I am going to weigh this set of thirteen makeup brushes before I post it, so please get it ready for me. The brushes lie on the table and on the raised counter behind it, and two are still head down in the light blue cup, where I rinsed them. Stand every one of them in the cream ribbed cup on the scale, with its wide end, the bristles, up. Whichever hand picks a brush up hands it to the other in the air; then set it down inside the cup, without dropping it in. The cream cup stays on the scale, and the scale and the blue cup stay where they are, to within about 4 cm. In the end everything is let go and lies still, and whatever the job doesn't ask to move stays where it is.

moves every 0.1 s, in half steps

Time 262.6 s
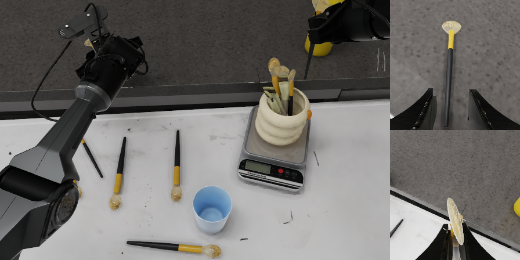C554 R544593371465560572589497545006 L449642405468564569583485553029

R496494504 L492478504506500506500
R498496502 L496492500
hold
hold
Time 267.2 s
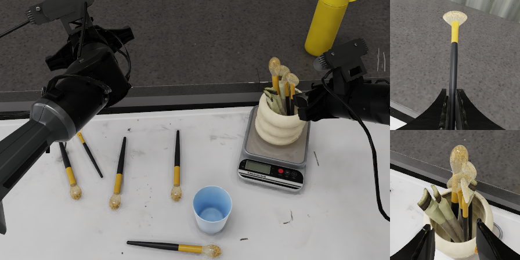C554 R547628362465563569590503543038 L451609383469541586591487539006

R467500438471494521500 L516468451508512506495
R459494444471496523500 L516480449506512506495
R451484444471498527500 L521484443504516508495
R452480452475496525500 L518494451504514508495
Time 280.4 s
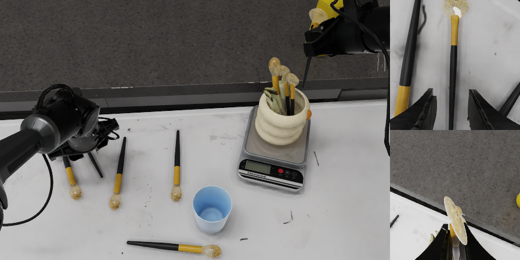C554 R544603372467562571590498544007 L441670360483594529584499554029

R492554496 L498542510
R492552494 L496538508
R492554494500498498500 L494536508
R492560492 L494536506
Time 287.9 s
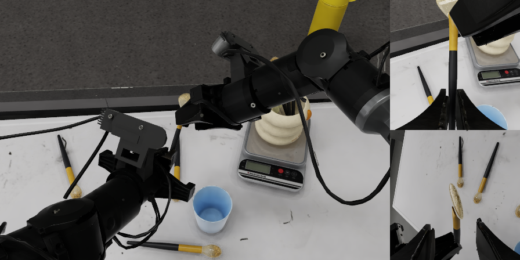C554 R493612337429568517570566528038 L491624329538553576591495458006

R477518513
R486512509
R492508510
R496504508504502500462
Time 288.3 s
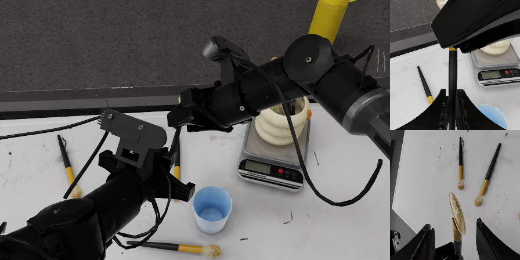C554 R490614338429568517570566528038 L491624329538553576591495458006

R500502506504502500463
R502500506506502500479
R500498504506502500495
R500498504504502500495
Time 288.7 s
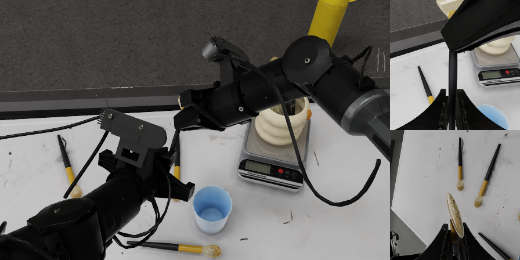C554 R490615338429568517570566528006 L490625329537553576591496458006

R502498504504502500495
R502498502
R502498502
L500498498500500498525
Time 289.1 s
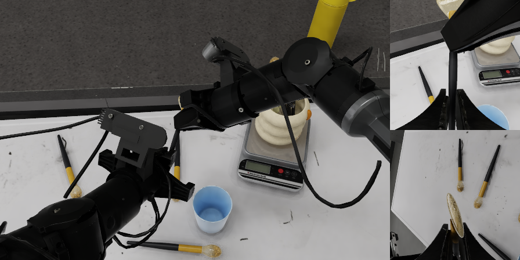C554 R490615338429568518570566528006 L490625329537553576591496458010

L500498496500500498525
L491484478500500500516
L482472461
R519494513508498494495 L455462476502494502500
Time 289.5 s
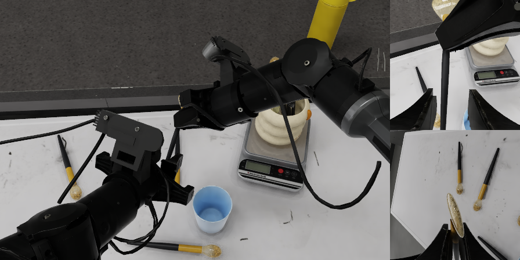C554 R490615339429568520570565528006 L490621326539552576591494458029

R539490528516498491495 L434462499502486504500
R537490526516498491495 L444476507502488504500
R547482526519498489495 L445498529498484506500
R553472524521496487495 L446510550496480506500
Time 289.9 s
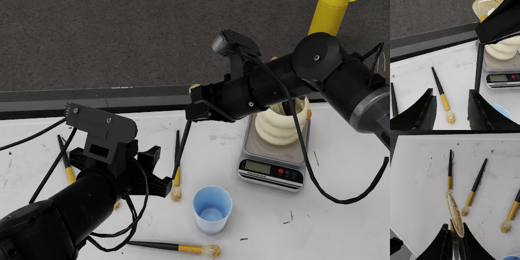C554 R496614343432569525573559534006 L481617327532552579594495465029

R561466527523496487495 L443518559494478506500
R563456527523498487495 L447538562488476507500
R563452525525500487495 L451554560482476507500
R559450523523502489495 L457556554482478507500
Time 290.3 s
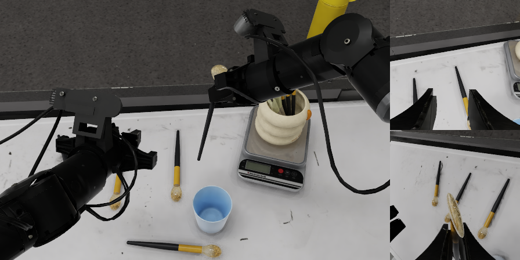C554 R504609347436569532576551541006 L473621336521557579597495477029

R559448525525504489495 L462564548478478505500
R561444527527506489495 L466572544476478503500
R557448525524506491495 L470568537478480503500
R557446525525508489495 L477574531476482501500
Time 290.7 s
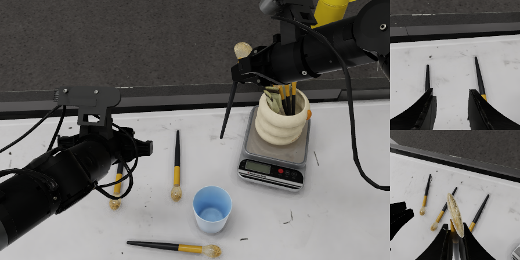C554 R513600351440567544579540546006 L468633344510568572600495492029

R559444527525508489495 L483578529476482499500
R557448527525510489495 L487574525476484499500
R561450529525510489495 L499576520476486497500
R561450531527510487495 L511578517476488495500
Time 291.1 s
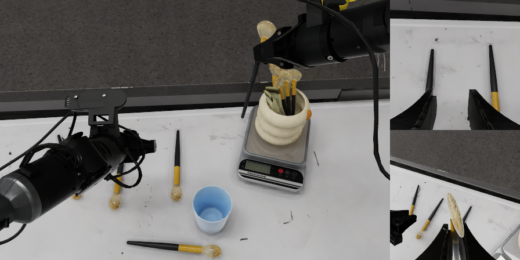C554 R520593354444564553582532547006 L467644347505576564600493501029

R561452533527512487495 L517578515476488493500
R564458539527512485495 L533568514480494491500
R568462545527512483495 L547558514485498487500
R566464549527512483495 L551546514489500485500
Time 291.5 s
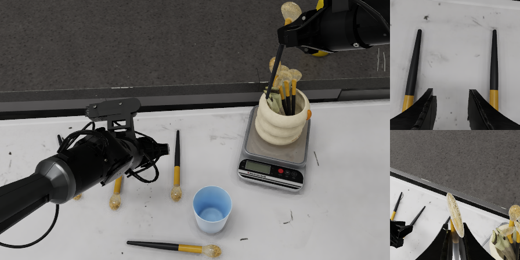C554 R530587358451561563586519548006 L472659350506584554599489507029

R560482555523512483495 L555528515495504486500
R551498556519510485495 L555512515501506486500
R545512556515510485495 L549502514505506488500
R542514554511510486495 L541496512505506488500
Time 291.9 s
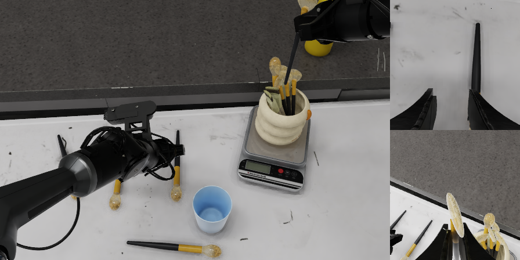C554 R536587363457559568587509548006 L480663352511585552599484505029

R536510546511508488495 L530492509504504490500
R532506540508508490495 L524492509504502492500
R530502535508508492495 L522492509504502492500
R528502535508508492495 L522492511506502492500
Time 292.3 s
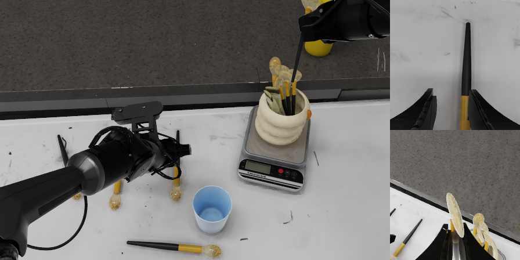C554 R538589366460560569588505548006 L483665354514585552598482504029

R530502535508508492495 L520492511506502492500
R530502533508508492495 L520490511506502492500
R530502533510508492495 L520488511506502494500
R527498529508508492495 L516486509504502494500
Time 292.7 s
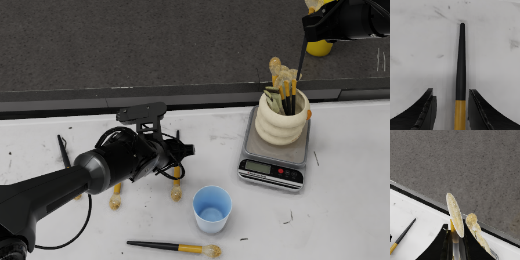C554 R540591368461560570588501547006 L485667355515584552598481503029

R521498527508508494495 L512484507504500494500
R519498523506508496495 L508482504504500494500
R517496521506506498495 L506480502504500494500
R517496521506506498495 L506480502504500494500
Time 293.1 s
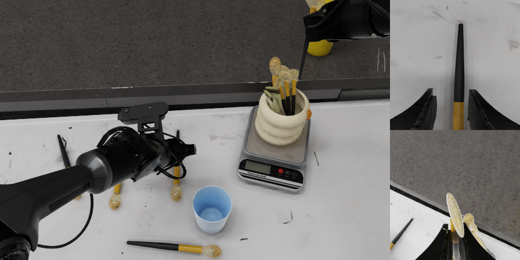C554 R541591368462560570588500547006 L486667355515584552598481503029

R517496521506506498495 L506480502504500494500
R513496519506506498495 L504482502504500496500
R509496512504504498495 L502484500
R506496506 L502486500
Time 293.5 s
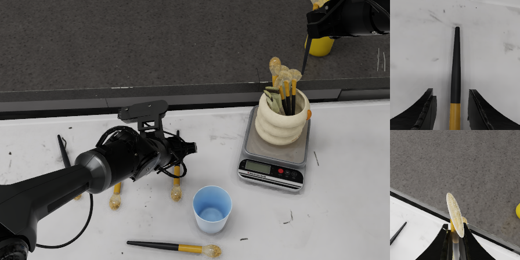C554 R543591371464559572589498545006 L486665356516583553598479502029

L500492500
hold
hold
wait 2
R502530498500500500508 L506512502496502506500
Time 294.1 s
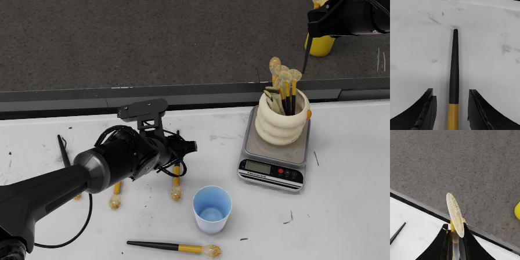C554 R543591371465559573589498545006 L487664356517583554598479502029

R504560496 L512522507491502512500
R502556496 L510522506491502514500
R500554494 L508540508491502516500
R498554494 L507552512491502518500
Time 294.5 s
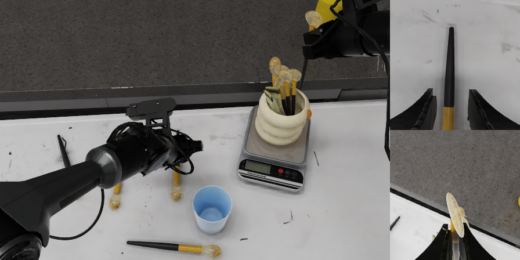C554 R544603371466560572590498544007 L489667357514585551599483502029

R496544492 L503546512491502516500
R496548494502498500500 L502542510493500512500
R496554494 L499536512496500508500
R494558492 L497534512498500506500
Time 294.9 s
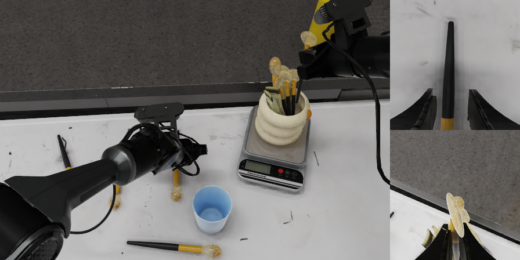C554 R544613371466560573590497544007 L490674359510587548599487502029

R494560492500498502500 L497532512
R492554492 L497526512
R492554492 L497520514
R492554492 L497516512
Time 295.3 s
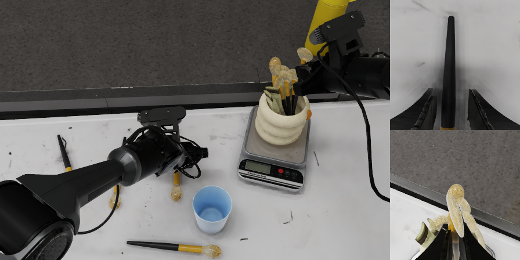C554 R545621371467558574590497543007 L491678360510587548599488502029

R490554492496496500500 L495514512
R490552492494496500500 L494510510500500504471
R488548491494494502500 L494508508500500504471
R484544489494494502500 L492506506500500504486
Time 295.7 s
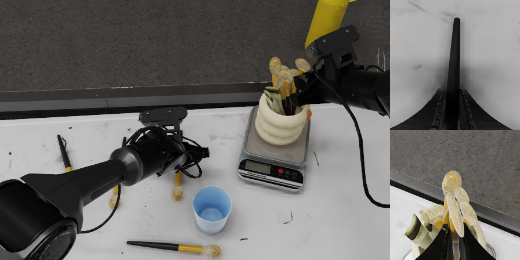C554 R545628372468559574591496542007 L491678360510587548599488502012

R485542487494492502500 L490506506500498504489
R485540485494492502500 L486482493500498504489
R483538485494492502500 L483456481500500504488
R483534485496492504500 L483448473490492496490
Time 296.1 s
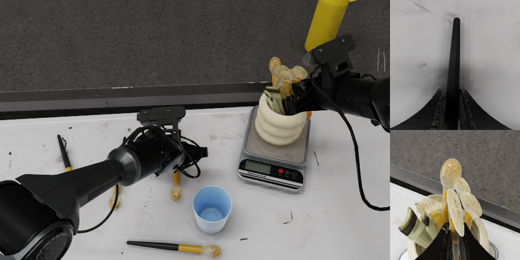C554 R546633372468559574591496542007 L490676359509587548599488502012

R483532485496492504500 L485444471482486489490
R481530485494492504500 L487458477477478481490
R481528485494492502500 L486466489475476477490
R481526485494490502500 L486466497477474473490
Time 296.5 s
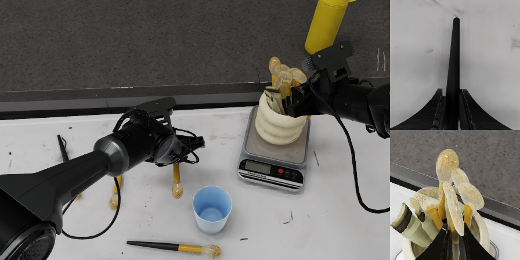C554 R546636372469558575591496541007 L489669357514591540597479515012

R479526483494490502500 L488464499479474471490
R477522483494490504521 L494460500481474469490
R477516483494490504521 L498458498482476467490
R483498467494490504511 L502454496482476465490
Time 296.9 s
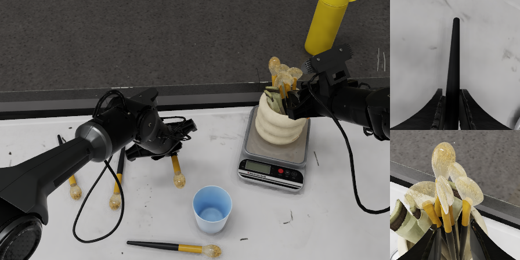C554 R547637372470559575591495540027 L488664357523591534588466532012

R492480452494488506500 L506452492482478463490
R501460436494488504511 L510450490482480463490
R503444426496486504511 L515448487482482463490
R493460436494484504505 L515460489485488473490
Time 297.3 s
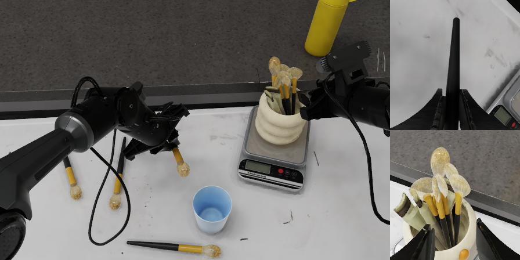C554 R551630367471558576592494540037 L489657357535589530576455546012

R479466429498476496500 L519460485485490473490
R472464421501468488500 L523456481483488469490
R469470427500470490500 L523460481485490471490
R460480422503466488500 L525456477483490469490
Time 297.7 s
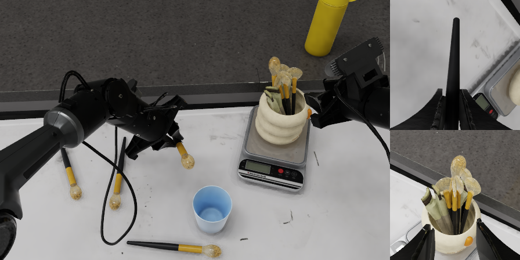C554 R550622359467556576587488547038 L491653356543586528569449552012

R450490414503464488500 L529454471482490467490
R450498422500466490500 L529460471481492469490
R442500419500464492500 L532460465479494469490
R434504415500462492500 L534460462477496469490
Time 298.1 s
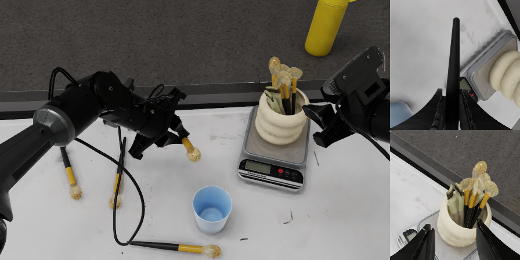C554 R546618348461554575579477557038 L495646354553581525558444559012

R430508413502462494500 L536460460477496469490
R426506412504462496500 L542458456476498467490
R424504412504462498500 L546454452476498465490
R426504418504464500500 L544456452476500465490
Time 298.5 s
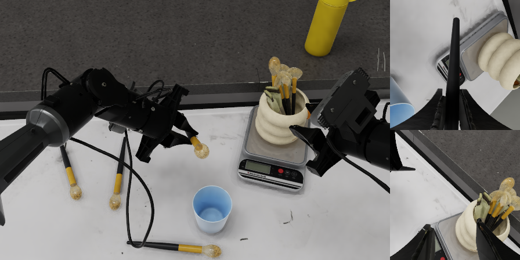C554 R538616336453550573567467566038 L499640350563575521549441565012

R424498422506464500500 L549452446474500463490
R421494424510464500500 L555446440472502461490
R433496437506468500500 L549452444474504465490
R437486441510470500500 L557444435472508463490
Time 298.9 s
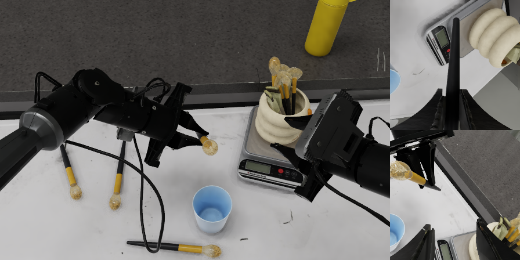C554 R529611326443544569556459572038 L504634345572567516539441571012

R435478443514468499500 L566436425468510456490
R437474443516468499500 L568428419466512454490
R442476447516470499500 L564424419468512454490
R458490460508478500500 L549436436474512463490
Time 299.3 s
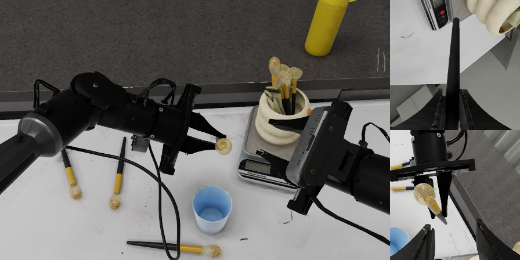C554 R521604319435535567545447572038 L512626337583556509530442576012

R467504470500484500500 L536448452479510469490
R475512477496486500500 L528458461481508475490
R477516479494488500500 L524460465483508475490
R479516479494488500500 L524460465483510475490
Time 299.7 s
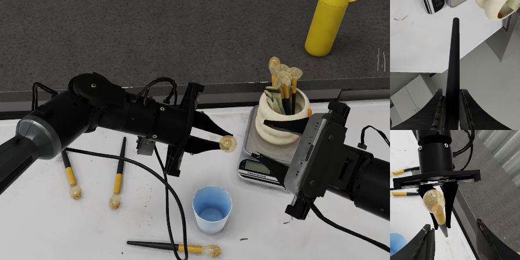C554 R520602317432532566543443570038 L514623335586551508527443578012

R481518481492490500500 L522464467485510477490
R483522485490490500500 L519468469487510481490
R484524489490492500500 L517472471487508483490
R484526489490492500500 L517474471487508483490
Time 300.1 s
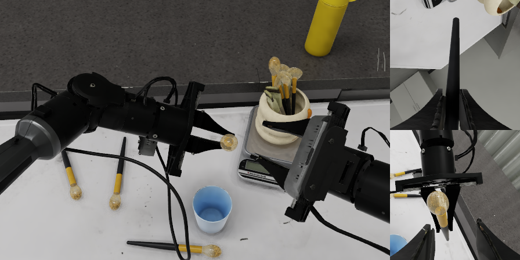C554 R519601316432531566542442570038 L514621335587549507526443578012

R484526489490492500500 L517474471487510483490
R484526489488492499500 L517476471487510483490
R486522491490492500500 L515478477489508485490
R488518493490494502500 L513484485490504490490
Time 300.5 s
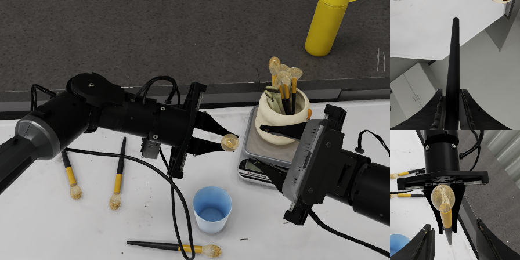C554 R518602315430532564540444572038 L516619332589545503526445579012

R490514496492496500500 L508490492494502494490
R494510498 L504496496
R498506500
hold
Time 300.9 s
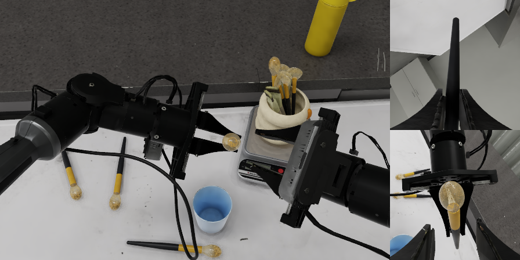C554 R517604315430534562540446574038 L516618331590544502525445580012

hold
hold
hold
R485506513
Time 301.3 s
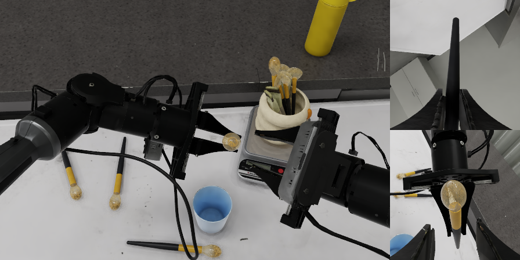C554 R517604315429535562539446575038 L516618331590543501525446580012

R471514525
R466514532
R470506537506504502500
R475498531506504502500
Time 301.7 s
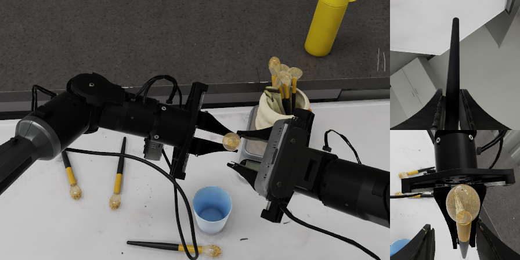C554 R512609318429537560537447576038 L516618331590543501525446580012

R479496525506504502500
R487492517506502502500
R493490514506502502500
R498486508506502502463
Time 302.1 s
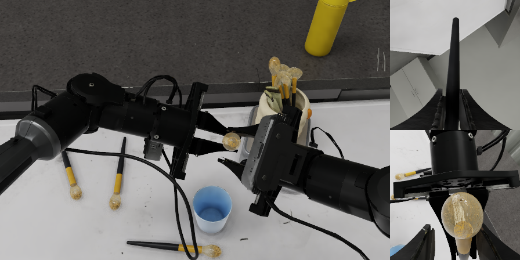C554 R509611321430536561539447576030 L516618331590544501525446580012

R500484506506502502463
R500484502506500500478
R498488496504498500489
R498488496504498500489
R498488496504498500489
R498488496
R498490496
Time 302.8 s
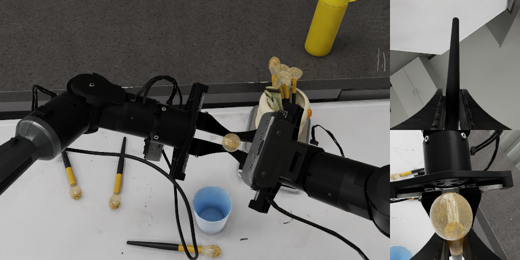C554 R509610322430536562540447575013 L516618331590544501525446580012

R498490496 L500498502502498500519
R498490496 L498496502502498500519
R498490498 L476486501502500500514
R502496500 L454476496
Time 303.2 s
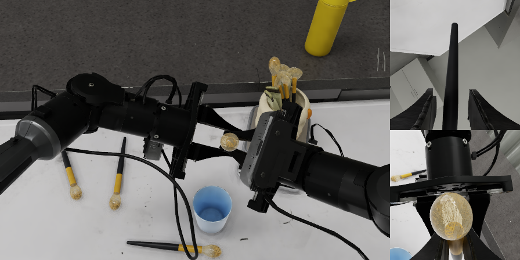C554 R509609322430535562539446574013 L515618332590543502524446580029

R518498509492504502490 L440496495506508508500
R531500519484508501490 L436522495513512517500
R543496524478512501490 L450556500519516527500
R547496524478514501490 L462576506521518531500
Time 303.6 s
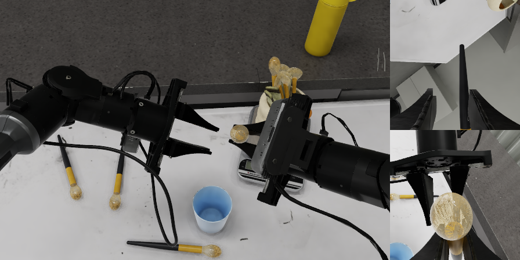C554 R512607323431537561540449576013 L507619333587549502530443577029

R541500522480514501490 L474574507517516527500
R537492526482516503490 L473580515517516527500
R537482530482520505490 L471582523519514529500
R535482532484520505490 L471574525519512527500
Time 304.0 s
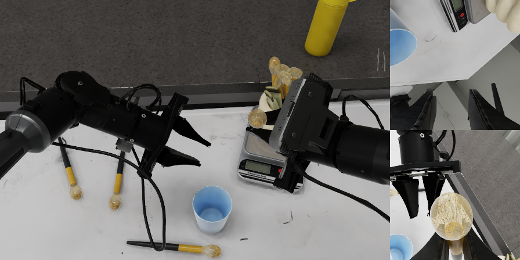C554 R518603326435543563546457577012 L503633335579562500545442568029

R532476538486522507490 L467574528521512529500
R530468543488522509490 L460578532522514533500
R526470541490520510490 L463566528521514529500
R524464545491522512490 L457566530521516531500
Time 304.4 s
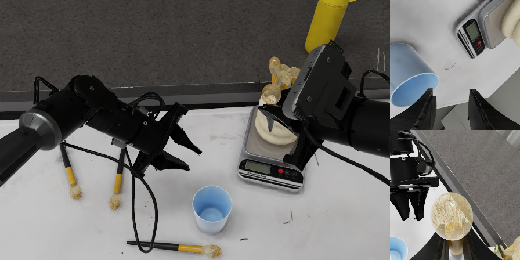C554 R521597330439545565553462576012 L499642339570571501556444561029

R524458549491522514490 L448568532522518533500
R522466545493520512490 L455556528519514529500
R522462551493522514490 L447556530520516533500
R521456559493522516490 L438558535522520535500
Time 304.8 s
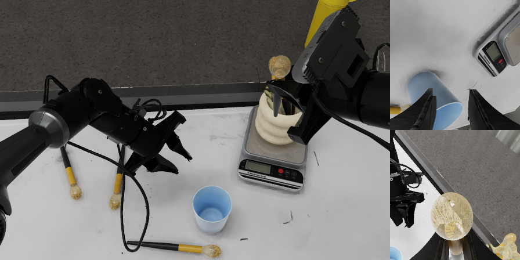C554 R524590335442544568562469572012 L494653342559581501570449550029

R518466551495520514490 L449544530521516529500
R519464557495520514490 L441542529521518531500
R521462565493522516490 L432542533522522537500
R526460581491526518490 L420542534524526543500
